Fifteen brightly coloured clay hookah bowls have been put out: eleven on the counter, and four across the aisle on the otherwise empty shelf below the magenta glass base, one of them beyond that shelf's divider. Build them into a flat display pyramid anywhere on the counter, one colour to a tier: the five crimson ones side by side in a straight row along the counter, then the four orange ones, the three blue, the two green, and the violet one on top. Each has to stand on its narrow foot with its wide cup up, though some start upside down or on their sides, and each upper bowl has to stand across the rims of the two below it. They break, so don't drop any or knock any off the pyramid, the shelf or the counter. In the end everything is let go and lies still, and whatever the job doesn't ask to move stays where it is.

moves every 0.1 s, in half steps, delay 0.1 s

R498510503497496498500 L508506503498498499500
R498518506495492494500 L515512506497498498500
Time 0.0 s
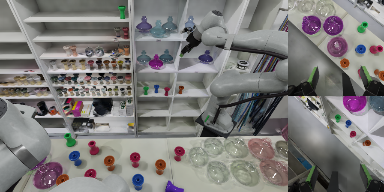C540 R575638525465588534568499573088e673595411 L391640336466588532572503570087e510595244

R494538515491482489500 L534524511493494493500
R491556523485474483500 L549534516491492489500
R487574530480466477500 L566542523487490487500
R483584536477462470500 L576548530487488484500
R478586543478460465494 L584552533488488482492
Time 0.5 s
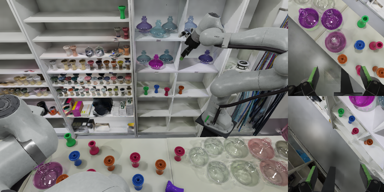C540 R575646526468591525559499581088e671590417 L397645337469591526569503572087e510595245

R479586549478458461494 L586554534488488482492
R481586550479458459494 L585554531489488480493
R482586551482458459500 L585554531487486479500
R484584549483460457500 L585554531487486479500
R485584548486460457500 L584554533486486478500
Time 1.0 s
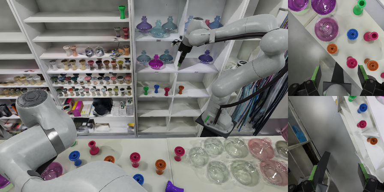C540 R572663532483598507537499593082e659576437 L412655342477596516564503577079e510595245

R486584546488460453500 L585554536486486478500
R487586547490460454500 L585554536487486477500
R487586547491460453500 L587554535487486477500
R487586547494462452500 L587552535485486475500
R487586547495464453500 L588550533485486475500
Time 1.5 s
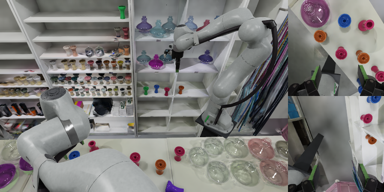C540 R571680538507600500513499599082e639569454 L426665347488599507558502582079e507591247

R483586546498464457500 L590548535487486477500
R483586546500466461500 L591546537487484477500
R480586547499468466500 L591546537489484478500
R478586550503468471500 L591546537489484478500
R476586554504468473500 L592546536490484479500
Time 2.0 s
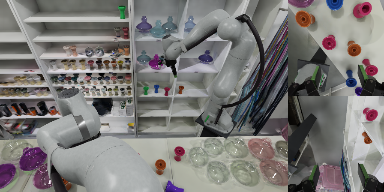C540 R569696544530595502493500600082e619570468 L441675351499600499550501587079e503586251

R475586555504468476500 L591546537490484479500
R474588552505470479500 L590546539491482482500
R473588554505470482500 L588548541494482484500
R471588553505470482500 L587550542494482484500
R471588553505470482500 L588552541496482485500
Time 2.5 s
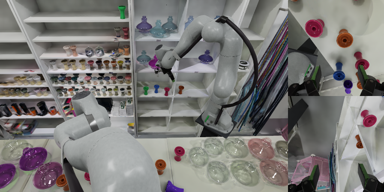C540 R566712551541591510476500597082e603577477 L456684356510599494541501591079e498581256

R471590553505470482500 L588552538496480485500e475472548
R471590553506470485500 L586552537497480486500e476474549
R471592553506470485500 L583552535496482488500
R471590553506472487500 L575548532498482489500
R471590553506472487500 L570546528498484489500
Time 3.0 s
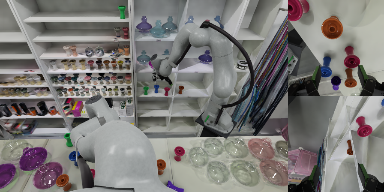C540 R563728558546586520460500592082e590586485 L471694361518598494531501595079e494577263

R472590556508472488500 L564542527498486489500
R472590556508472488500 L559538523500486490500
R473590557511472488500 L553536522498488492500
R475590558511474488500 L547532520498488492500
R477590559512474489500 L542530516498490492500
